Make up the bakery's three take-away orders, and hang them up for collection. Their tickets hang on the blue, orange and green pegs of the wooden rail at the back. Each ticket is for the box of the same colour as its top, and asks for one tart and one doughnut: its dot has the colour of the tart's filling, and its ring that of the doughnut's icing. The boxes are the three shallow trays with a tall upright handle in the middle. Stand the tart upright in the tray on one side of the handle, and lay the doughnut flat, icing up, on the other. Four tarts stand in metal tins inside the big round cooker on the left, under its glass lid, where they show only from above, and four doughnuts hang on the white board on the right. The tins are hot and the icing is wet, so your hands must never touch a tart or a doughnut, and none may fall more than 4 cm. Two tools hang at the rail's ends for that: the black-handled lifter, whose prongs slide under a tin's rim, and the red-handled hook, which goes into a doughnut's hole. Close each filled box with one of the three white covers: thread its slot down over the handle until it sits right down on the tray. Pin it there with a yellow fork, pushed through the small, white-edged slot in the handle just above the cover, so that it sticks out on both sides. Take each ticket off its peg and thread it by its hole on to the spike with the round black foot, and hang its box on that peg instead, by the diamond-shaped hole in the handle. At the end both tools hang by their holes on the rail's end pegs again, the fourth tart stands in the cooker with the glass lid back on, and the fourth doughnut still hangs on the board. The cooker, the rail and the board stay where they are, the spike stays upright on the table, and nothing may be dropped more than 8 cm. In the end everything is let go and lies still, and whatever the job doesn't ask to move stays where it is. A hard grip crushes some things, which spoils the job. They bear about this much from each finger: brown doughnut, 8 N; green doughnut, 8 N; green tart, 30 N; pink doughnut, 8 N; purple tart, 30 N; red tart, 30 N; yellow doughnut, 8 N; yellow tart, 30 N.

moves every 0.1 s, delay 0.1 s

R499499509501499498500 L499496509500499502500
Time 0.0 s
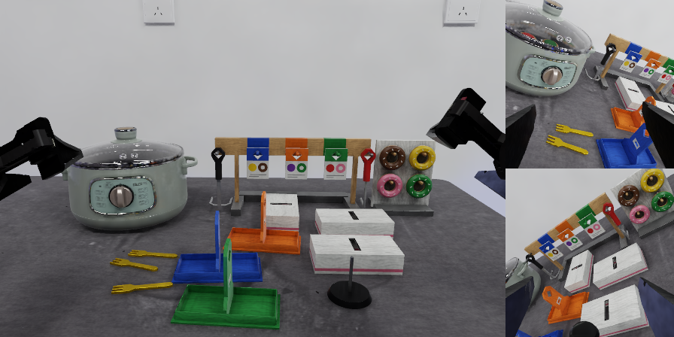C515 R563525368479520596579561504088 L434530369529518594588457481088

R498499518501498496500 L497493519500499503500
R498499528501498494500 L496489529500498506500
R498498534501498492500 L497486534499499507500
R499496537500499491460 L497489537497498508478
R500495537500499490460 L497492536495498509478
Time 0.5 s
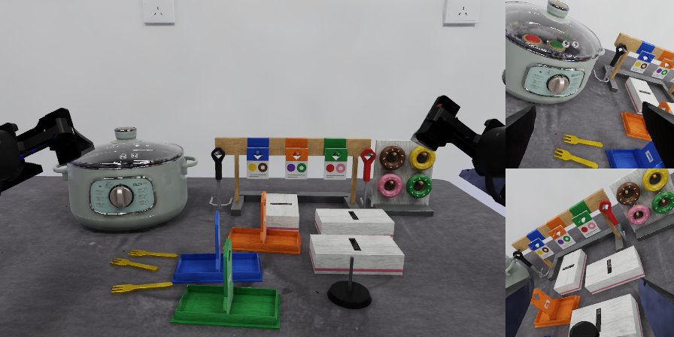C515 R562527379479525594583555504081 L434529380527525593591461484084

R500500537499500489465 L496496536492497509487
R500503537497499488484 L496497535490497510500
R500504536496499487495 L496498534490497510500
R500505536495499487500 L496499533489497510500
R500507535494500487500 L496498534488496509500
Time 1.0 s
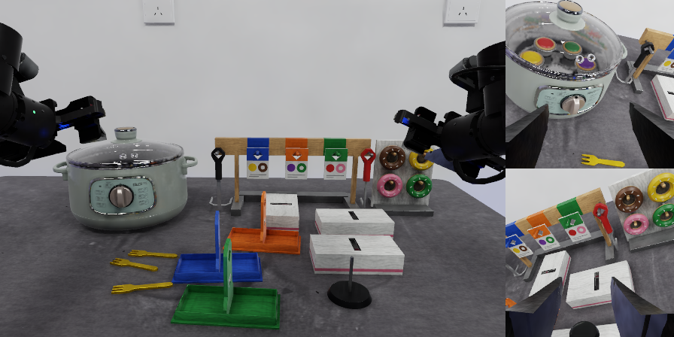C515 R562530396482536592591540502040 L433527397518541589596472493067

R500507535493500487500 L496498534488496509500
R500508534493500487500 L496498534488496509500
R500508534493500487500 L497499533487496509500
R500508534493501487500 L497499533487496509500
R500508535493501487500 L497499532487495508500
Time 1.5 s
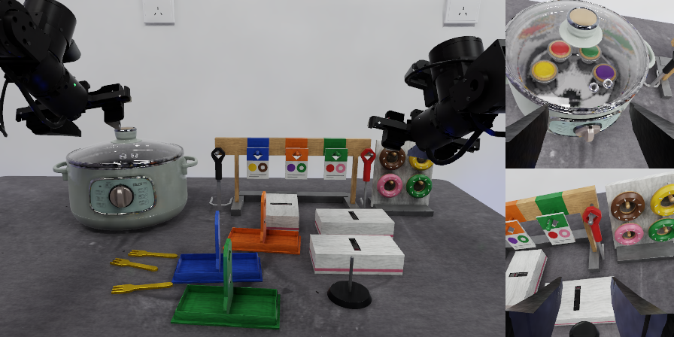C515 R562533413490549587598522499040 L432525414507559581599485503067

R499509535493501488500 L497500532488495507500
R499510534493501489500 L497500532488495506500
R499509531494501491500 L497501530489495505500
R499508527495501493500 L498502524490496505500
R499507522496501495500 L498503519492497504500
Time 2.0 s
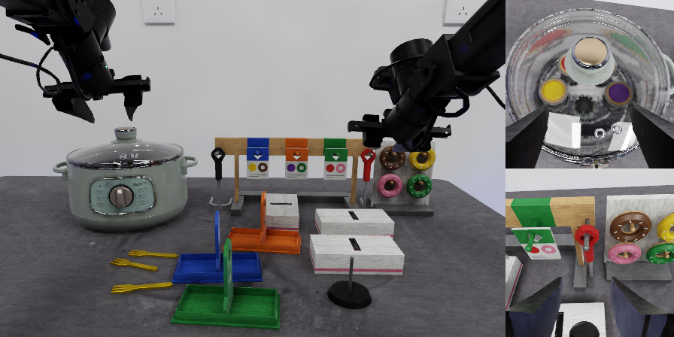C515 R561535429499558581600506497040 L432523430495571570599495512067

R499506518497501496500 L499502515494498503500
R499505514498500497500 L499502513496499502500
R499504512 L499501511497499501500
R499504510 L499502510
R499504509 L499502509
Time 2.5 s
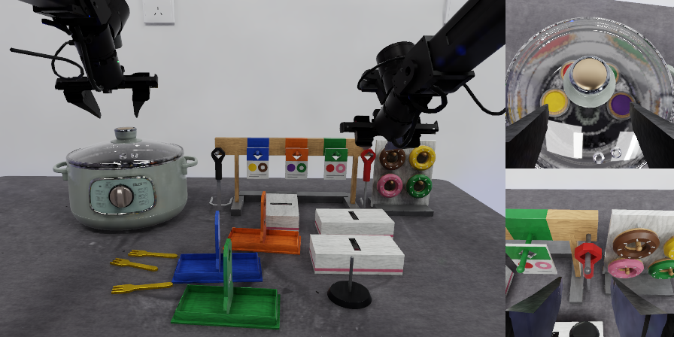C515 R560536437502560580600502497040 L432521437492575566599499513067

R499504509498501499500 L499503508498499501500
R499504509 L499503508
R499504508 L499503508498499501500
R500504505 L499503506
R501503503 L498504503
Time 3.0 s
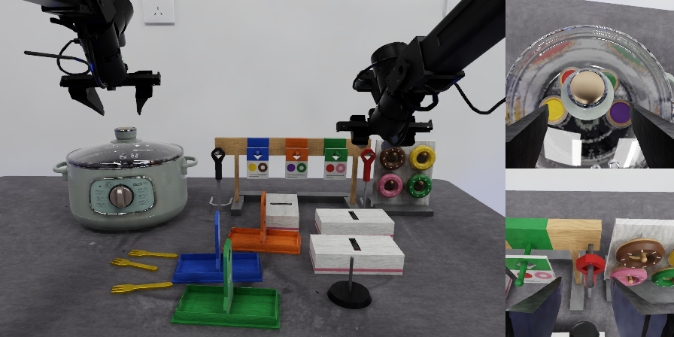C515 R560537440502561579600501496040 L432521440492576565599499514067

R501503502 L498504501
R501504502 L498504501
R501504502 L499504501
R501504502 L499504502
R501502501 L499503501
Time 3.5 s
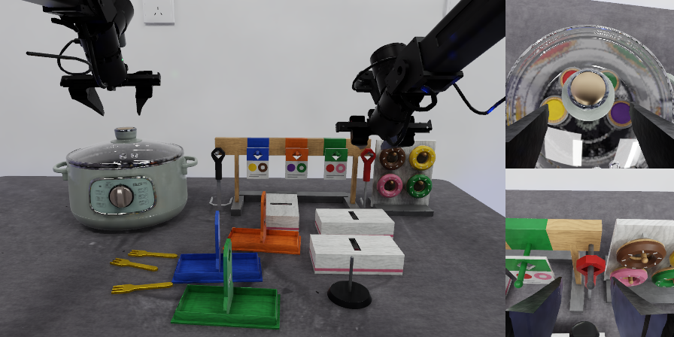C515 R560537440503561579600501496040 L432521441491576565599500514067

hold
hold
hold
R501505508501500500500 L499508507
R502508515502500500500 L498516515
R502512520 L497521520
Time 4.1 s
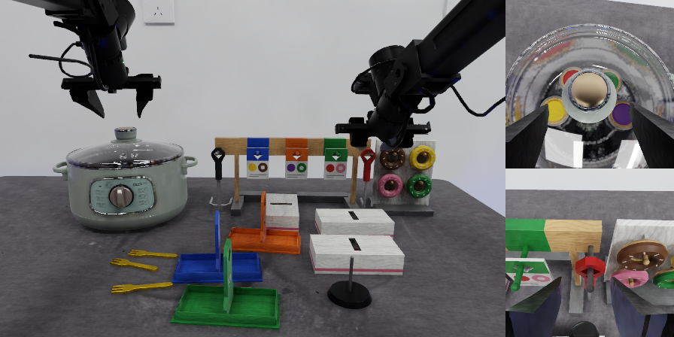C515 R560539442503561579600501496040 L432523442491576564599500514067

R500512522 L498521522
R499509517 L499515517
R499506511 L499510512
R500501506501499500490 L500504506501501500460
R502500502501499500490 L501501503501501500460
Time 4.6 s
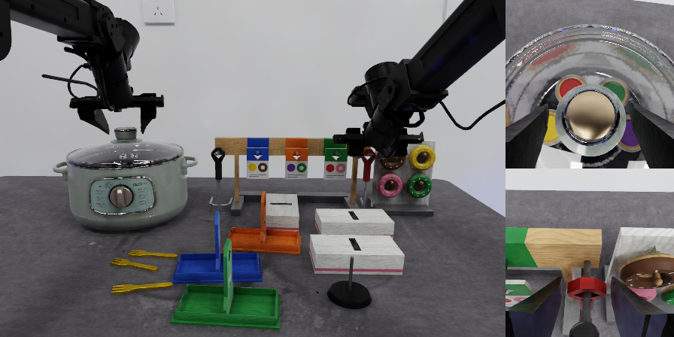C515 R561544449504561579600500495038 L431532449490577563599500516060

R501499501500500501464 L501499502501501500460
R500500500500500501468 L501499502501501500460
R500500500500500501470 L501500501501501500460
R500500500500500501470 L501500501500501500460
R501496500501500501470 L500492499
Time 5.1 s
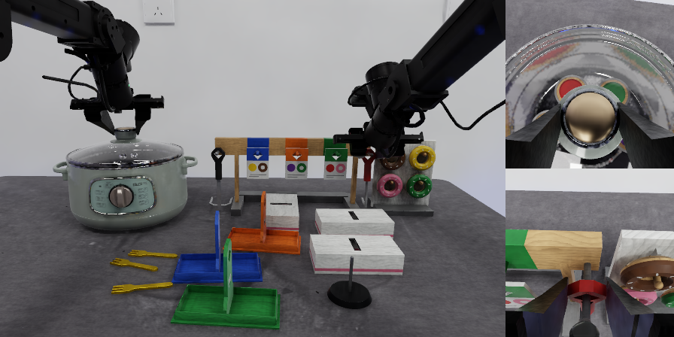C515 R561544450503561579600500496030 L431532449490577564599500515046

R501491499 L500485497
R501490494504501500490 L498475490
R500490490508501500490 L495468484
R498493481513501500490 L492467477
R497494474517500500490 L489466477505499500490
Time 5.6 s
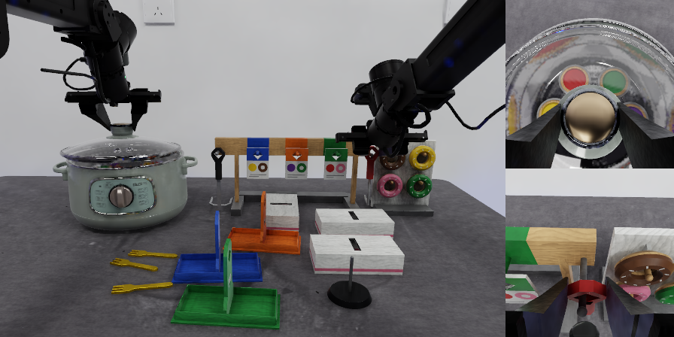C515 R562542446504557582600500495030 L430528444491580560599501514046

R498491475512499500490 L487470474506499500490
R500490479506499500490 L487476473505499500490
R505481481 L487479472505499500490
R509477480500498500490 L488479473506499500490
R518475485 L488481472506500500490
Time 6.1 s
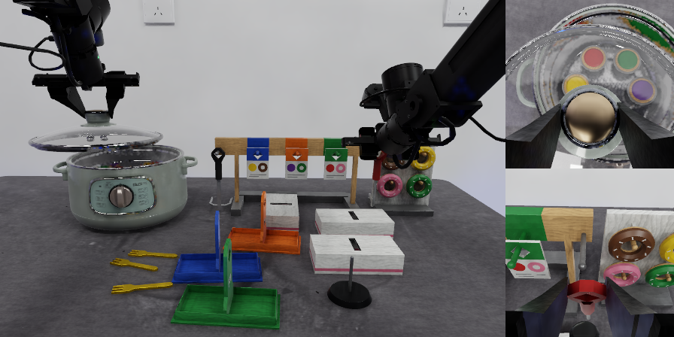C515 R562538435504547588600500496030 L424521430490579560599501515046

R524479489499497500490 L487483472506500500490
R530489493500498500490 L487486471505500500490
R532493496 L487487472505499500490
R533503499502498500490 L488490472505499500490
R532509500 L488492472506500501490
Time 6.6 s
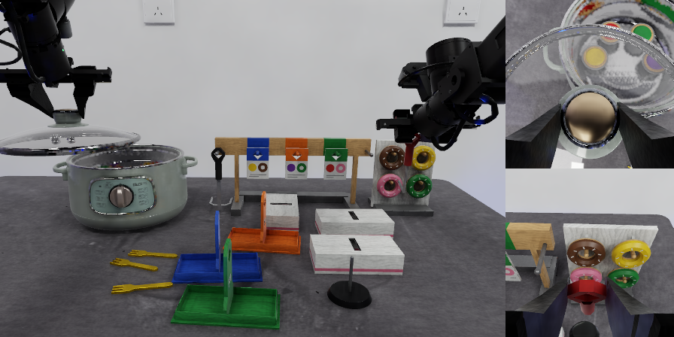C515 R577531431504547588600500496030 L417519414490579560599501516046

R531512502501499500490 L489494474506500501490
R531513504500501500490 L489495476506500500490
R521509503 L492493486506500500490
R508502502 L492497486506500501490
R498496501 L491502483506500501490
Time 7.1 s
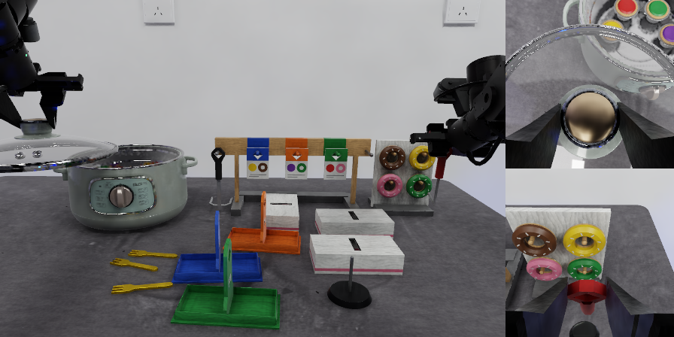C515 R591537431506548588600500493030 L412522401489579561599501517046

R497497501 L490508479505499501490
R497497501 L490511482506499501490
R497497501 L492515487507500500490
R498497501 L492517490507500500490
R498498500 L494519495506500501490
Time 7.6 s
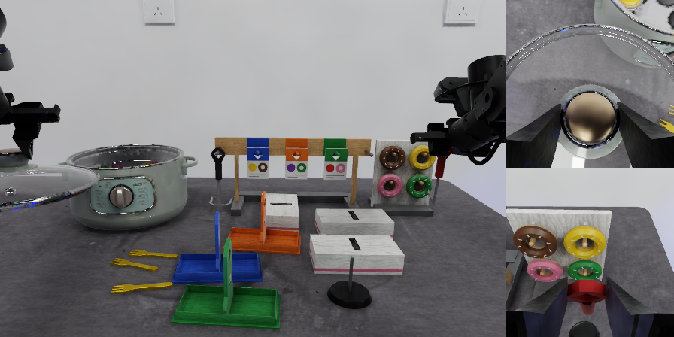C515 R591536431505547588600500494030 L407533389488579560598501519046

R498498500 L495520498506500501490
L496521502507500501490
L496522503507500501490
L497522506507500501490
L497520507506500501490
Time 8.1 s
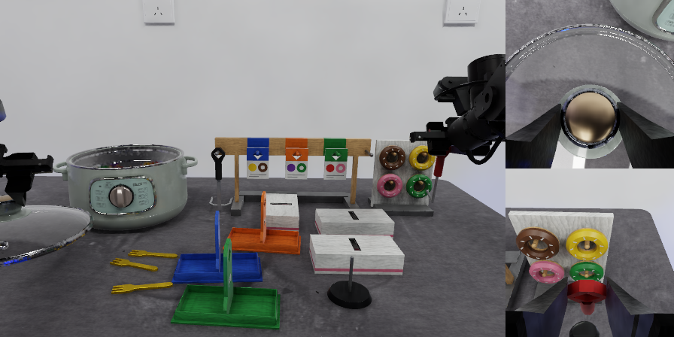C515 R591536431505546588600500495030 L405550384488579560598501520046

L498509509507500501490
L498504510507500501490
L498504510507500501490
L498505509506499501490
L498503508506499501490
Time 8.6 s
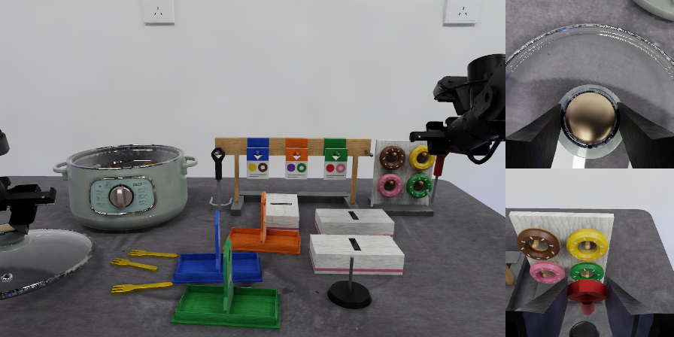C515 R591536431505546589600500495030 L405561384487579560598501520046

L498496509506500501490
L498495509506500501490
L499496508506500501490
L499498507505499501490
L499498507504499500490
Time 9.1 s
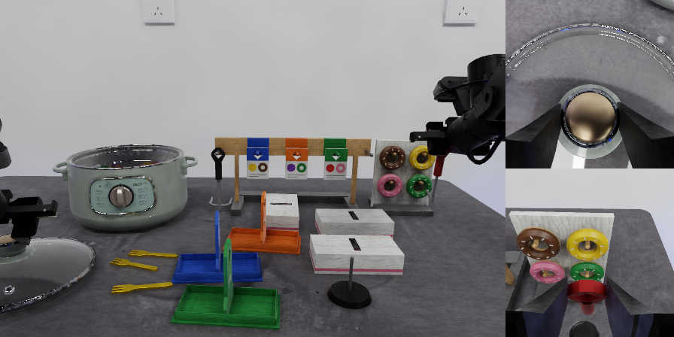C515 R591536431505546588600500495030 L405565384487578561598501520046

L499500505503499500490
L499501503
hold
hold
hold
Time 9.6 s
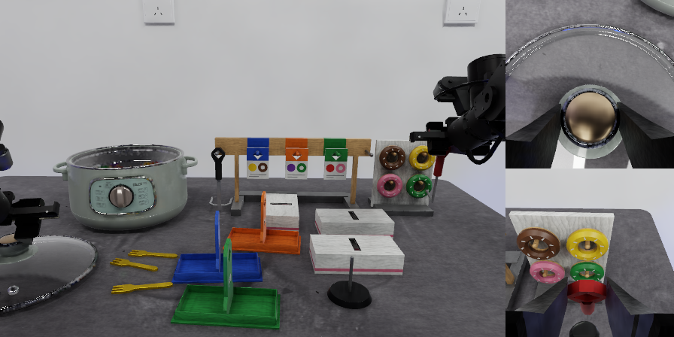C515 R591536431505546588600500495030 L405565386487577563598500520046

hold
R501500509 L499499500501500500517
R501500517501500502490 L499499500501500500517
R502501522 L500500499500500500515
R502501523500500502490 L502502497
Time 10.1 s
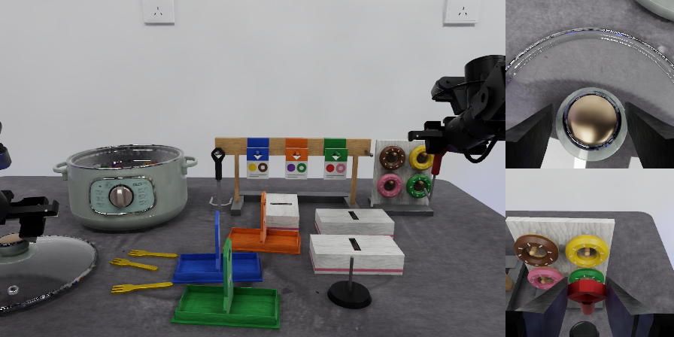C515 R591536435504546589600501495030 L404565386486576564598500521060

R503499519 L503495490
R502499514 L504486485498500500500
R503498508 L506480482
R505497504 L507477482
R505493502 L513476490
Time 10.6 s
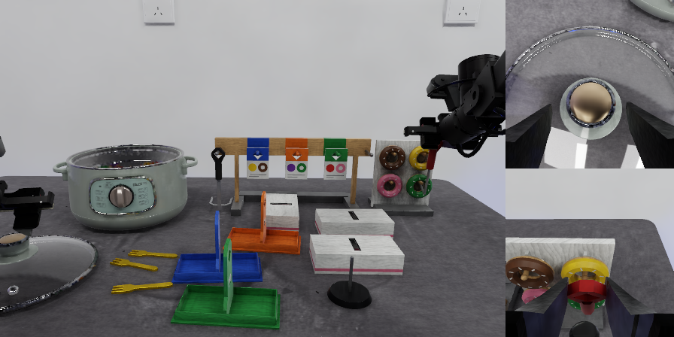C515 R592535442503545589600502495030 L406559381486576564598501520061

R505491501 L519477498
R503490500 L524481508500501500478
R503489500 L526483515501501500478
R501491496 L528485519501502499487
R499495492 L528485521501502499500
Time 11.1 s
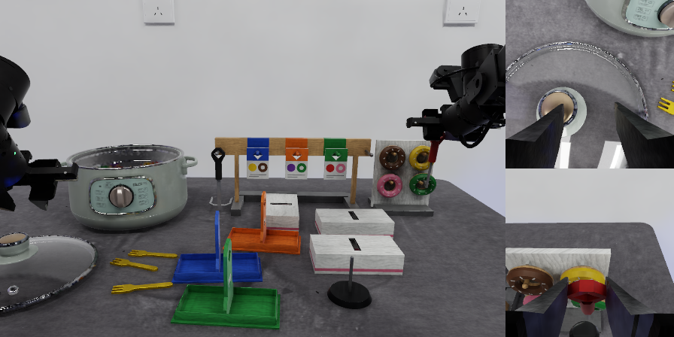C515 R593531442503546589600502495030 L416549384488575564599502517041

R498496486501501499490 L528487521502502499500
R497497481502501499490 L527488522502502500500
R499495488 L516492514
R499497486506501500490 L516491516502501499500
R497501478509501500490 L522490520501502499500
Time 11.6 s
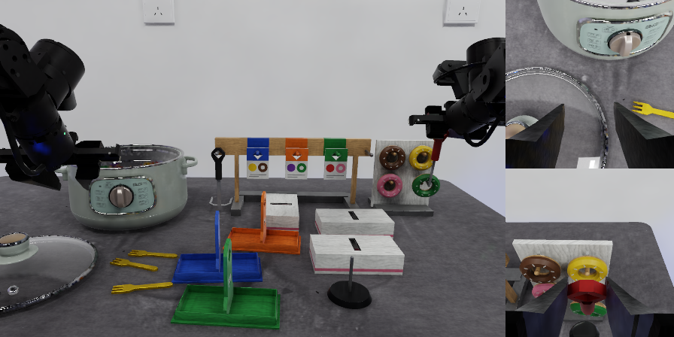C515 R591529435503544590600502495030 L428544393491574566599501512040

R494501471514501500490 L529489525501503499500
R492498469518501500490 L528490525501502500500
R495495483513501500490 L516494515
R496493482514502500490 L516495515500501500500
R495495473517502500490 L522494520500502500500
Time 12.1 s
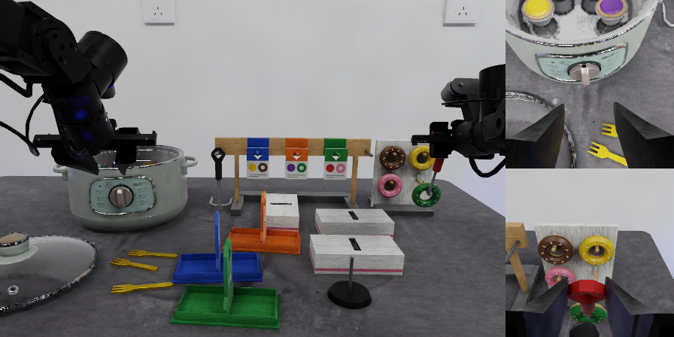C515 R587532422503527596600502496030 L440541402494574567600501508040

R491501467508503500490 L528494525
R488500469500504500490 L527495525500502500500
R482495475495504500490 L526495526
R477495479492504501490 L526495526500502500500
R473493484491504501490 L525496525
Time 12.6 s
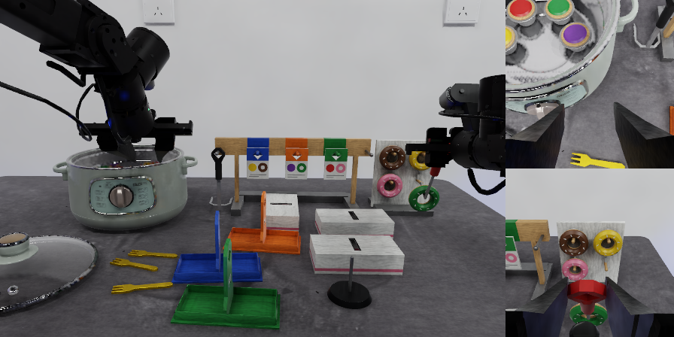C515 R578530409505521598600501494030 L453538414497573568600501504040

R472493487490504502490 L524498526500502500500
R472494489490504501490 L524499526500502501500
R471494490490505501490 L524499527499502501500
R471496491490505501490 L523500527499502501500
R471496492491505501490 L522502527
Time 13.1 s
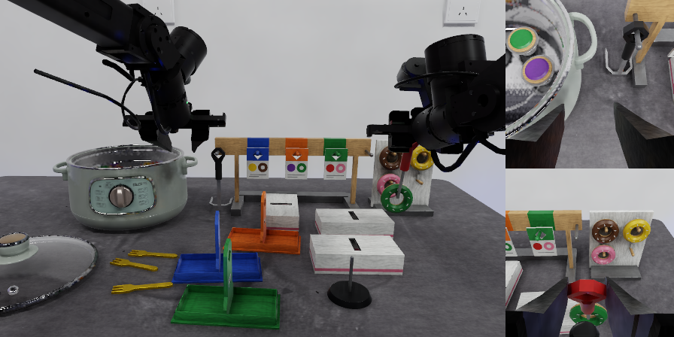C515 R562526404507535594600502492030 L466536427500572569600501500040

R470497493491504500490 L521504528499502501500
R469497494491504500490 L521504528
R469498495492504500490 L520504529500502500500
R469499495493505500490 L520504530
R483500496495504500490 L513504519
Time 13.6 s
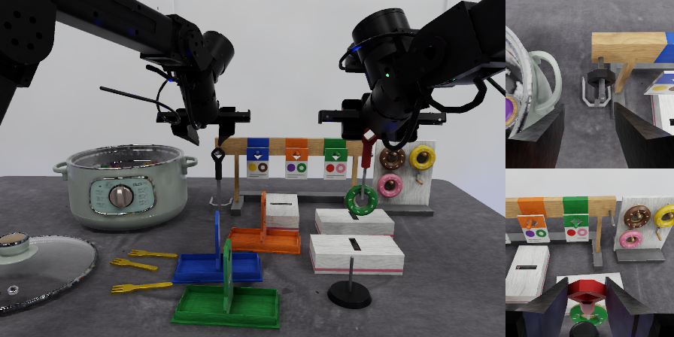C515 R544524402508547588600502490030 L477536442501571570600500498040

R483500496496504500490 L505505505
R476499497495504500490 L502504498
R466501496494503501490 L502503499
R467503496494503500490 L502503499
R471505496495503500490 L501503499
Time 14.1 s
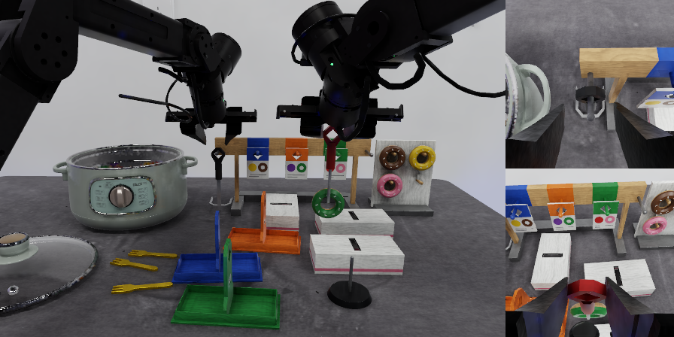C515 R529525401508555583599502489030 L479537445502572570600500498040

R477504497496504500490 L500502500
R483503498497504500490
R493501499499503499490
R495501500
R493500501500502499490
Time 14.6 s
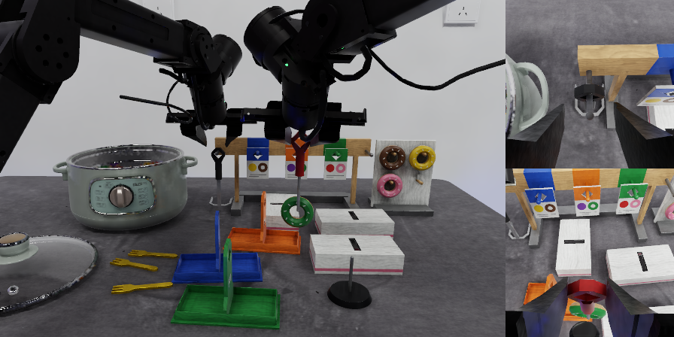C515 R518527400508560580599503488030 L479537445502572569600501497040

R491501500
R494500500
R496500500
R497499501500502499490
R496500501
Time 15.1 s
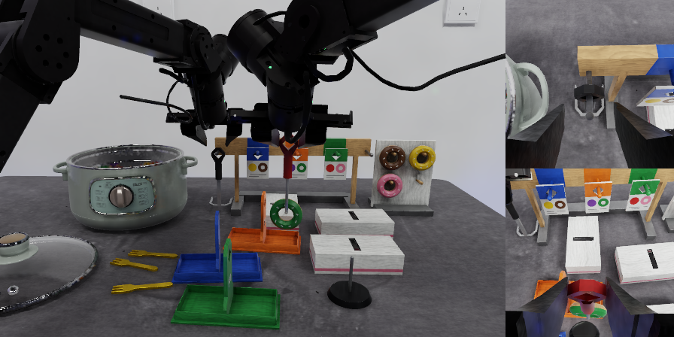C515 R513528400507561579599503488030 L479537445502572569600501497040

R496500501
R498500500
R502499501
R504498501
R504498502
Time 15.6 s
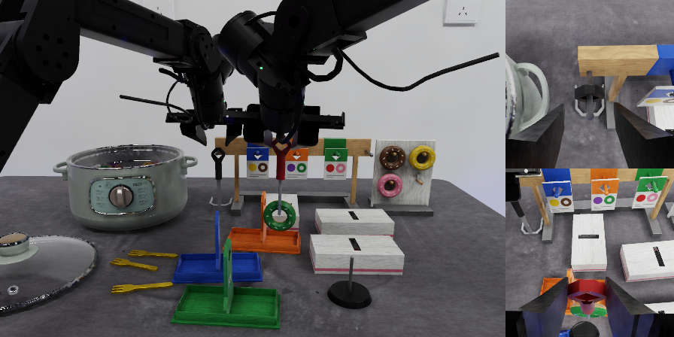C515 R511529400507561579599503489030 L479537445502572569600501497040

R504498502
R504498502
R503499501
R502499501
hold
hold
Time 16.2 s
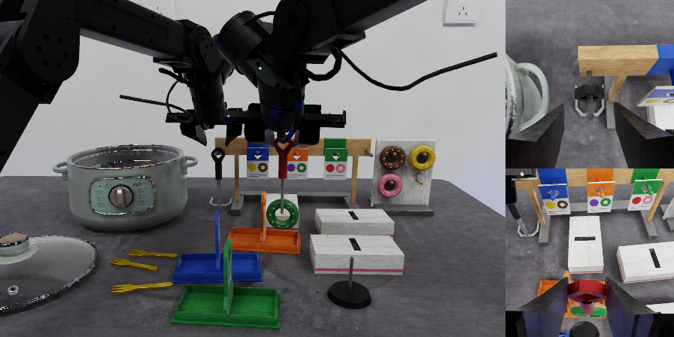C515 R512528400509561579599502487030 L479537445502572569600501497040

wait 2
R499515504495500501490 L501506506501500499500
R498529509491500502490 L501511513
R498531503497500501490 L501516518
R498522495507500499490 L500518518
R497510495515499498490 L501512514
